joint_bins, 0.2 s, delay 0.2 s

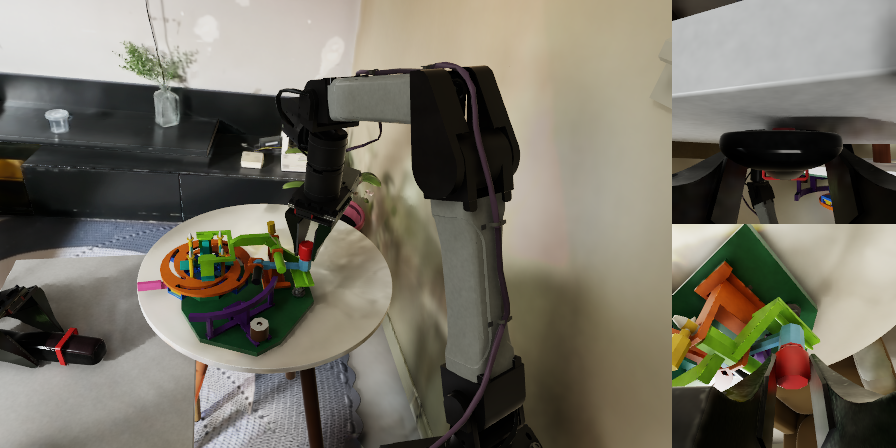R joints 20 116 97 -69 1 54, 342 -157 96, 4 0 -100, -56 -83 -2, 25. L joints 9 126 69 -47 26 -59, 303 254 -37, -14 -46 -88, 95 -32 1, 60. Camera -269 -20 560, 80 -24 -55, -21 -97 11

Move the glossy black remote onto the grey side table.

128 128 128 128 128 128 0 128 128 128 128 128 128 177
